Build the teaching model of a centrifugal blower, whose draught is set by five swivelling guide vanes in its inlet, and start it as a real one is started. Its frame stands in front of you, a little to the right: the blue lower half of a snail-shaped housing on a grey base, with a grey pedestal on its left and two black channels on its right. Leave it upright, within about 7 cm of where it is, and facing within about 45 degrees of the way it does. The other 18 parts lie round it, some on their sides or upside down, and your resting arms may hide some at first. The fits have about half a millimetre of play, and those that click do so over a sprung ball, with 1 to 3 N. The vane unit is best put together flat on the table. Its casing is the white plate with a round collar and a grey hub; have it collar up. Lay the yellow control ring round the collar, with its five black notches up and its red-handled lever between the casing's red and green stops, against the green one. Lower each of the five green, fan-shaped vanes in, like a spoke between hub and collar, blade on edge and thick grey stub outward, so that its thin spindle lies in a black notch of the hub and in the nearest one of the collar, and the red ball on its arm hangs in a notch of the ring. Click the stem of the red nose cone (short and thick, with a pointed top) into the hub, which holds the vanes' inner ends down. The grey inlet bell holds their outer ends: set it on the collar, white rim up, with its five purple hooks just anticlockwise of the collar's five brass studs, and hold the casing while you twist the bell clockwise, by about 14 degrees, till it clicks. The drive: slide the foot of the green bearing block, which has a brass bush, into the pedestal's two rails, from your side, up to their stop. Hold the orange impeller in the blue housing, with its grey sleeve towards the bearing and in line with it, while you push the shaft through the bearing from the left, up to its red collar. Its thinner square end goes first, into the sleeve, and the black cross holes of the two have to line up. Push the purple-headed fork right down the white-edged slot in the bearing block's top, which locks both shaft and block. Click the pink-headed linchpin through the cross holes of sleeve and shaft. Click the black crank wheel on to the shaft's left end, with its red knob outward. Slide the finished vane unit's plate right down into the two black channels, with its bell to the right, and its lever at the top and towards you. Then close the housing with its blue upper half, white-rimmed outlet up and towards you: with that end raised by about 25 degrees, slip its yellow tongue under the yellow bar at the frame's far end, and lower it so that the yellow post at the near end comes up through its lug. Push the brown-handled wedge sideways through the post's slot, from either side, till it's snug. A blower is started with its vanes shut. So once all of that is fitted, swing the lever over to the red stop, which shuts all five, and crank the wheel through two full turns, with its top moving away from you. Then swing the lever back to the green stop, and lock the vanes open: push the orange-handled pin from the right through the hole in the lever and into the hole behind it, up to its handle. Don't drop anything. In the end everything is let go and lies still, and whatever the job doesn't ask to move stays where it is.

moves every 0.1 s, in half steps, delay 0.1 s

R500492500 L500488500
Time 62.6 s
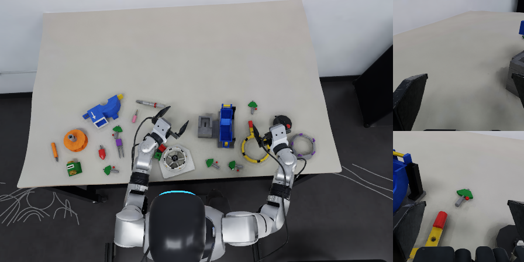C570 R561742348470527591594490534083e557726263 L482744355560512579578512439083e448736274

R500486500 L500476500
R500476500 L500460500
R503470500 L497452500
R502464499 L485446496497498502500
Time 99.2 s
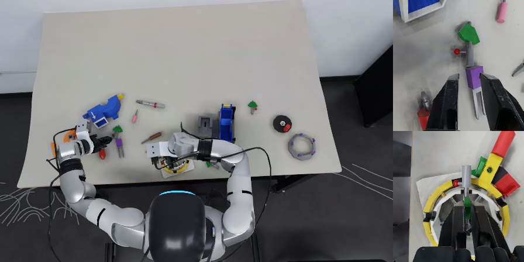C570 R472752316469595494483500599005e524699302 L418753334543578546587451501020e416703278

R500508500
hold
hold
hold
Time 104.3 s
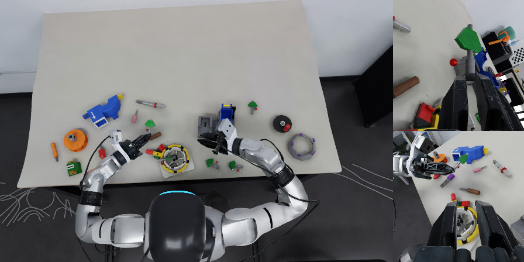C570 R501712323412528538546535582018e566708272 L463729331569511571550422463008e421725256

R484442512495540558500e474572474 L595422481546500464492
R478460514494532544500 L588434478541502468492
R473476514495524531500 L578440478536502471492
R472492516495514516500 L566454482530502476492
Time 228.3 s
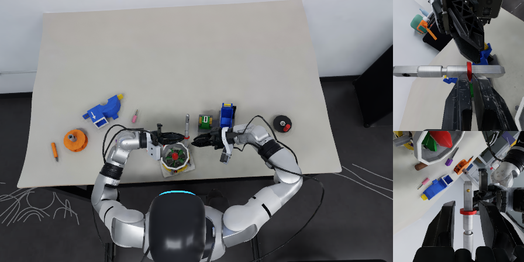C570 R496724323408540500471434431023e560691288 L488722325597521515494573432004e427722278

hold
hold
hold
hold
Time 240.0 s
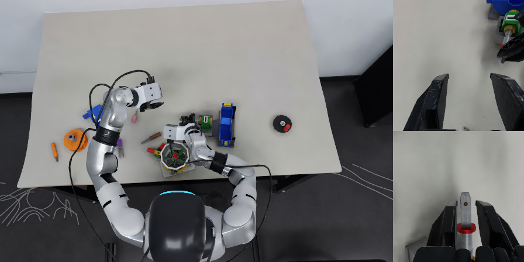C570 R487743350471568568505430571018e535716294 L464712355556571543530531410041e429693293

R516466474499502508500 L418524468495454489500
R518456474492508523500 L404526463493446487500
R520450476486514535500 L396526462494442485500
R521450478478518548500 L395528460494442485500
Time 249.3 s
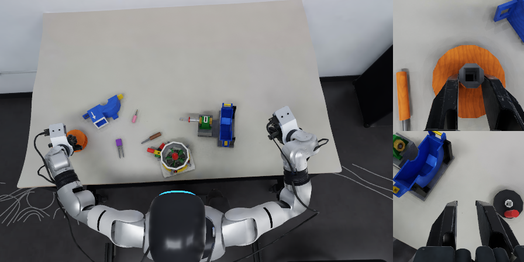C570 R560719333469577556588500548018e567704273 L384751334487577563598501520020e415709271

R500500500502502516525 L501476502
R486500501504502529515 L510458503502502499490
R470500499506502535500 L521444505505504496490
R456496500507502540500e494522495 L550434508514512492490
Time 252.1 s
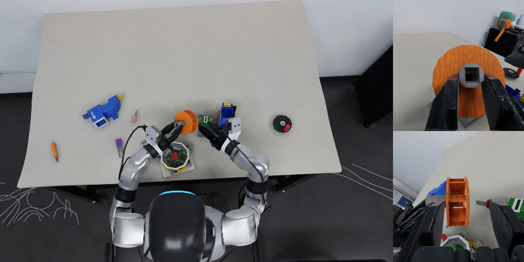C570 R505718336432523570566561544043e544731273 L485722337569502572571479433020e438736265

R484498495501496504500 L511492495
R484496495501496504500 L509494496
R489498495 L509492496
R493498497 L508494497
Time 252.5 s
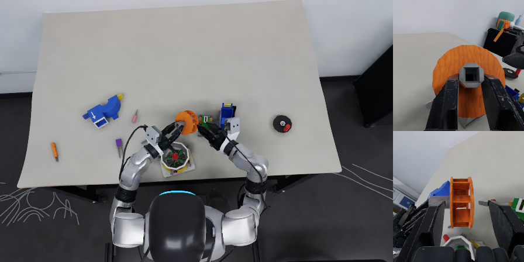C570 R503718336431522569565562545043e543732273 L486722337570501572570479432020e438736265

R496498498 L506494498
L504496499
L502496499
hold
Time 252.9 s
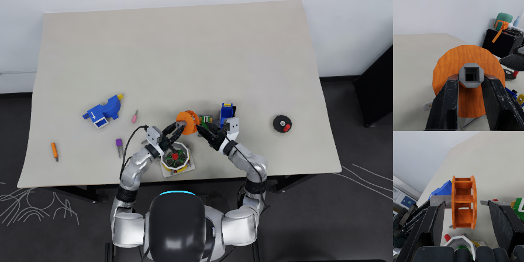C570 R503718335431522569564562545043e543732273 L487722336570501571570479432020e438736265

hold
hold
hold
R489502508
R481504518
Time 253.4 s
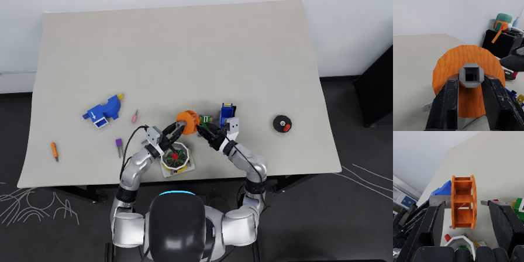C570 R502718335430521568563562546043e542732274 L487721336570500571570479431020e438736265

R477508526
R479510530
R480510527
R483508525
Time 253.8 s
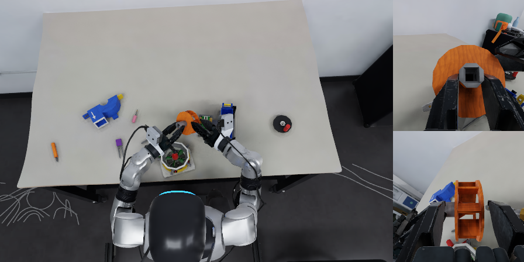C570 R498719339430521568563563546043e540731276 L487721336570500571570479431020e438736265

R485508521
R491506514
R494504512
R492502513
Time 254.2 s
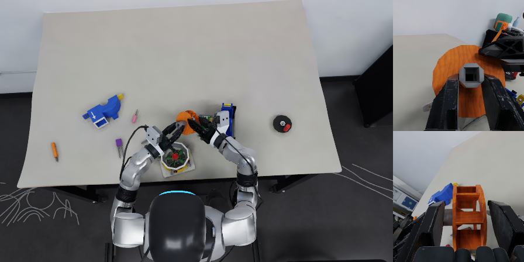C570 R496720342430522568563563545043e538731278 L487721336570500571570479431020e438736265

R489502515
R489502515
R492502513
R496502508
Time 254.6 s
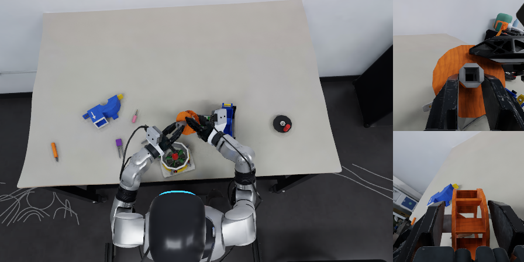C570 R494720344430522568563563545043e537731279 L487721336570500571570479431020e438736265

R499500506
hold
hold
R501500502502502499474
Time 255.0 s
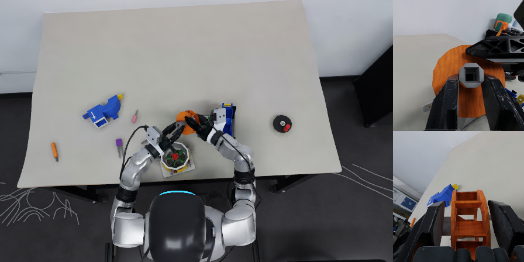C570 R493720344430522568563563545043e537731279 L487721336570500571570479431020e438736265

R501500502502502499474
R501498502502502499485
R500500500500500500488
R500500500500500500488
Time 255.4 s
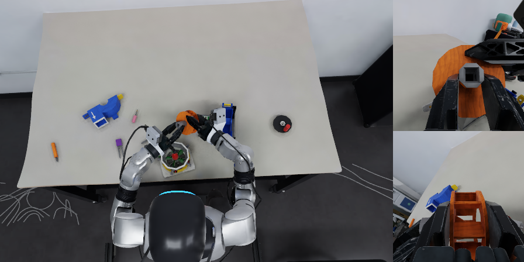C570 R494720344431522569564562545030e537731279 L487721336570500571570479431020e438736265

R500500500500500500488
L500502500500500500514
L501502502500500500513
L503502500500500500509
L502502499
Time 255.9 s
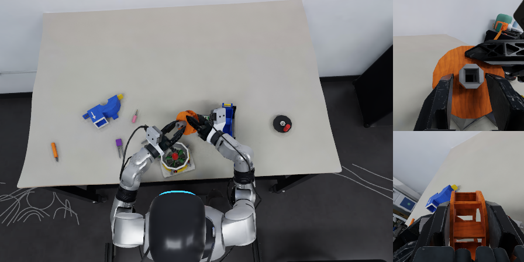C570 R493720344431522569564562545030e537731279 L487721336570500571570479431031e438736265

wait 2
L491502491
L483502483
L472498471
L465494466
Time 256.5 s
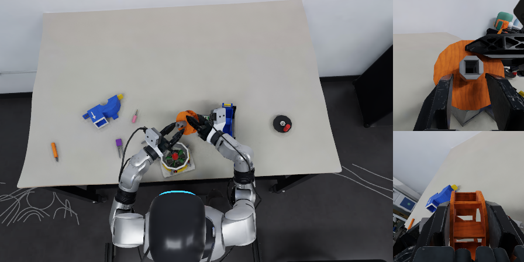C570 R493720344431522569564562545030e537731279 L483722333570501572570479432031e436736262

L467496472507504507500
L470500479512508513500
R510494517497506492490 L480510500521516529500
R521488536494510485490 L486520515528520542500
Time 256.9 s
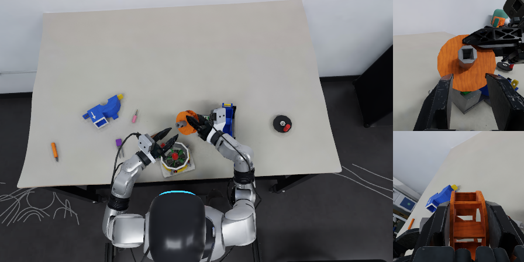C570 R494720345432523570566561544030e537729281 L480722330574502568567488427031e432734260

R538490549488516474490 L493530527532524551500
R554496555483522466490 L495536531534528554500
R568504550477526458490 L495538534535528556500
R576508544475530452490 L495540534534528557500
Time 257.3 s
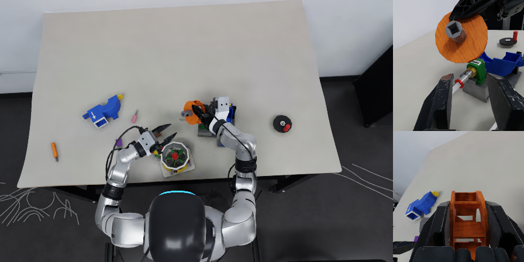C570 R502716355447539575581549532030e537722289 L479726335582513555552524418031e428730267

R582518527474530450490 L493540532535526559500
R582524515474532450490 L492540533535526559500
R583530495475530449490e517470513 L490540534535528559500
R582532483476530450490e522480504 L490540534534528557500
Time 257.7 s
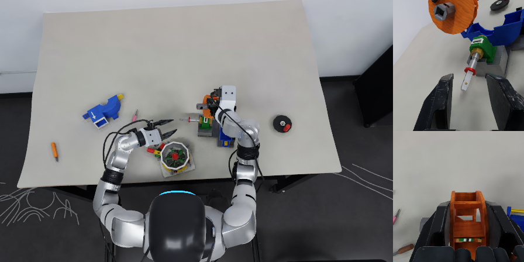C570 R516719358477562575596525509030e538714295 L479732341584530545523556420031e428725277

R566534475482524458490 L492536530528522546500
R544534473485518469490 L496536525521516536500
R532530477492512479490 L504528519514510522500
R520524483495508486490e525506487 L507524517509506513500
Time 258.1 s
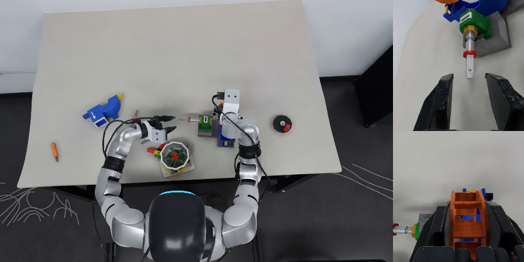C570 R526726353502572570600502495030e541714294 L480739345580545539496569428031e431721284

R511518492498504494490e526500488 L506514515505500504500
R503514498 L503508515
R494510499 L501500512
R504502502 L499494508
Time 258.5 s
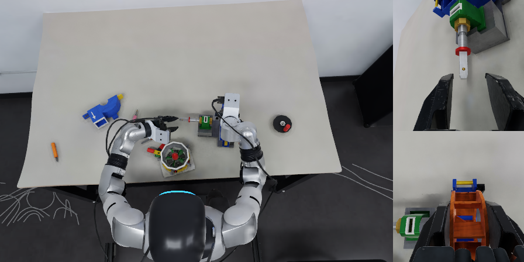C570 R526729352504572569600501494030e543715293 L481742346580546539495570429031e432721285

R506498501 L497490507
R506498501 L497488507
R506498501 L496490508
R504500502 L496490508
R506498501 L496490508
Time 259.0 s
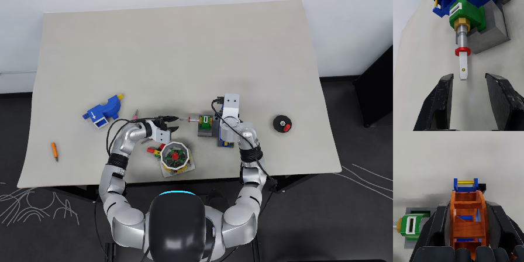C570 R526729352504572569600501494030e543715293 L481742346580546539495570429031e433721285

R506500501 L496492505
L498494504
L498496501
hold
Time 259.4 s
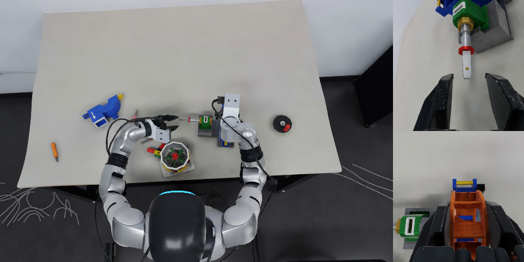C570 R527728352504572569600500493030e543715293 L481741347580545540496571429031e433721286

hold
hold
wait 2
R501506502 L504504502
R501512502 L509506506
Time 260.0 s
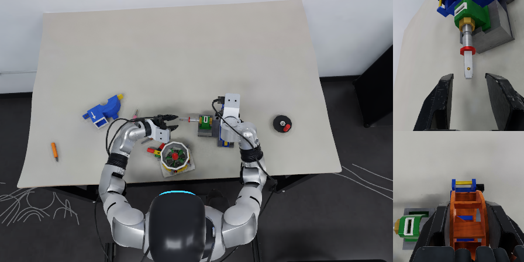C570 R527729353505572569600500493030e543715292 L481741347580545541496571429031e433721286

R501512502 L509508506
R498512501 L512512503498502501500
R496512501 L514514502
R496512501 L514512502
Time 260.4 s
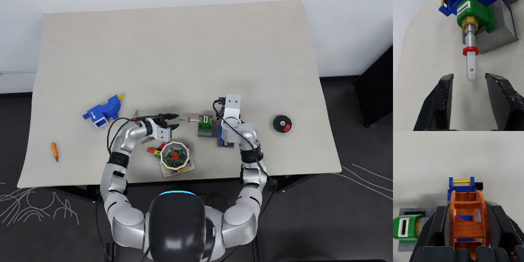C570 R528731353505573569600500492030e544716292 L482741348580544541497571429031e434720287

R494512502 L512514503498502501500
R494514502 L515514504
R493512500 L512512503498504501500
R493512500 L511512502
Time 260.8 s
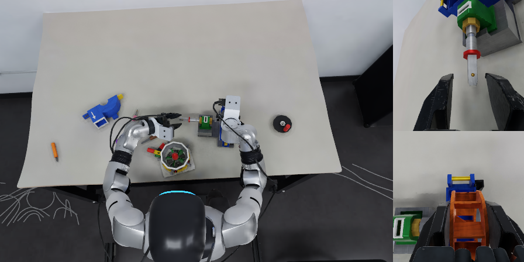C570 R528733353505572569600500493030e544717291 L484742349580544540497570429031e436720288

R500500500 L500500500500500500500
L500500500
hold
hold
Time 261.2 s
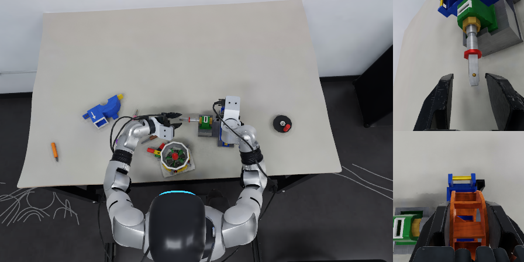C570 R528734353504572569600501493030e544717291 L484742350580544540497571429031e436720288

hold
hold
hold
hold
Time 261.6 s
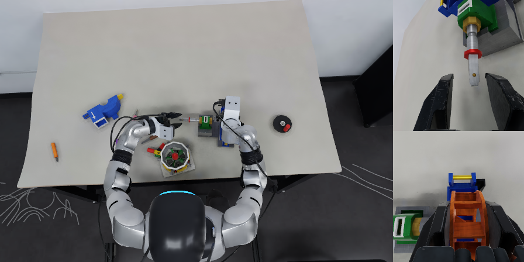C570 R528734353504572569600501494030e544717291 L485742350581543540498570429031e437720289

hold
R497500502 L504502499
R494500502 L507504500
R493500500 L508506501
R491500501502498499490 L507510503498502501500
R494504502 L508510501
R494506502 L508512501
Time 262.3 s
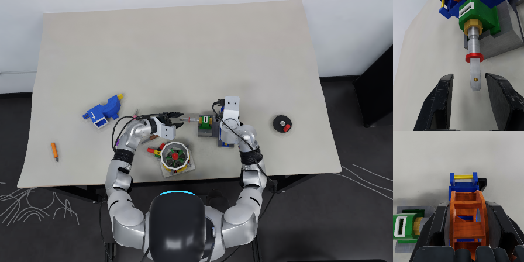C570 R527734353504572569600500494030e544717291 L486743351581543540498570429031e438720289

R496508501 L507512500
R497510500 L507510500
R497512500 L509510499498502501500
R497514500 L510510500
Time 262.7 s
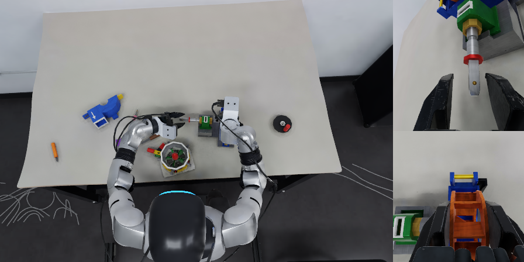C570 R527735353504572569600500494030e544718290 L487744351581543540498570428031e439720290

R497516500 L508510501
R498518501 L507510500
R498518501 L507510500
R498520501 L509512499500504503500
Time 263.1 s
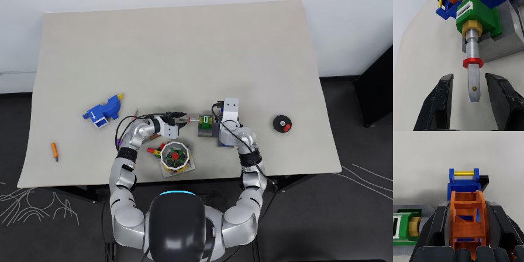C570 R527738353504572569600500494030e544719289 L489745351581543539498569428031e441720291

R500514500 L506508498
R500506500 L503508498
L500506497
L500506497
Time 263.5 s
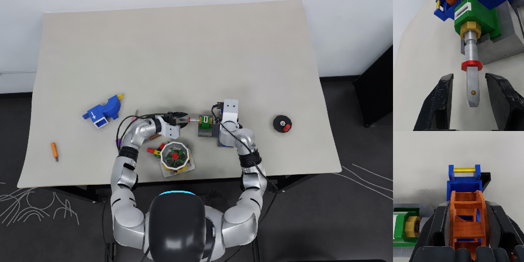C570 R527739353504572569600500494030e544719289 L489746351582543539497569428031e442719292

L502504499
L502504499
hold
hold
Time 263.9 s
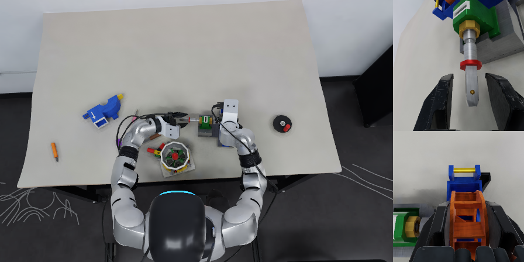C570 R527739353504572569600500494030e544719289 L489746351581544538496569428031e442719292

hold
hold
L500500500500500500468
L500500500500500500468
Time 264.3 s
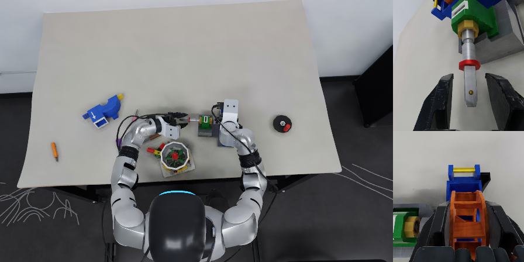C570 R527739353504572569600500494030e544719289 L489746351581544538496569428018e442719292

L500500500500500500482
L500500500500500500491
L502500499500500500491
L500500500500500500491
R497500500 L506498498501498502491
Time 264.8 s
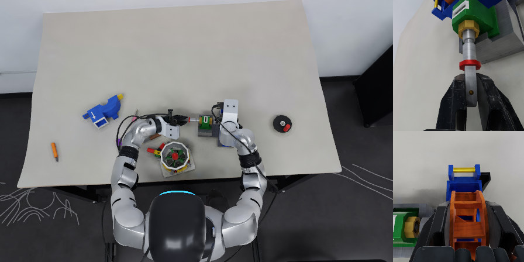C570 R527739353504572569600500494030e544719289 L490746351581544538496569428010e442719292

L512498499502496503491
L512498499504496505491
L510498500
L510498500
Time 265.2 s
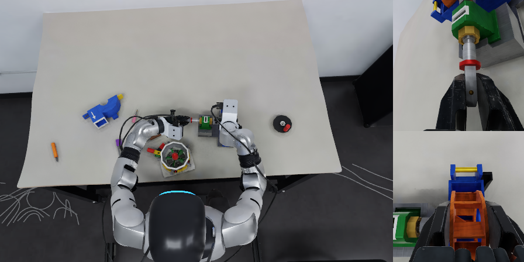C570 R527739353504572569600500494030e544719289 L492746351580545540496570429010e441720291

L508500501
L511500502
L514502499
L510500500
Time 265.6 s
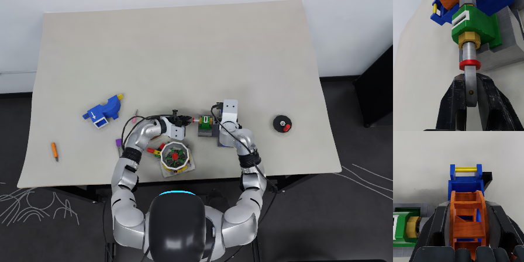C570 R527739353504572569600500494030e544719289 L494746351580545540496570429010e442721291

R498500501 L511500502
L513500501
L511500502
L513500501
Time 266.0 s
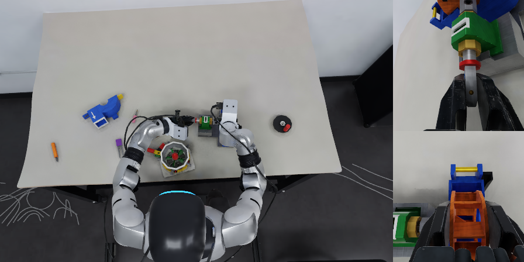C570 R526739353504572569600500494030e544720289 L496746351580545540496570429010e443721291

R498500501 L514500499
L511500502
L511500502
L514500499
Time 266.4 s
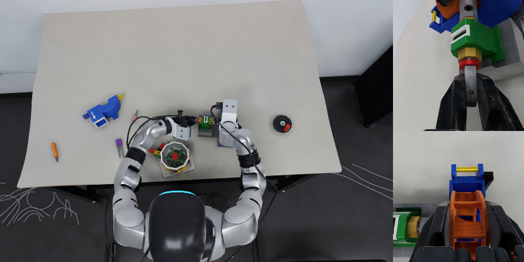C570 R527739353504572569600500494030e544720289 L498746351580545540496570429010e444721291

L513500501
L510500500
L507502500
R500500500 L500500500
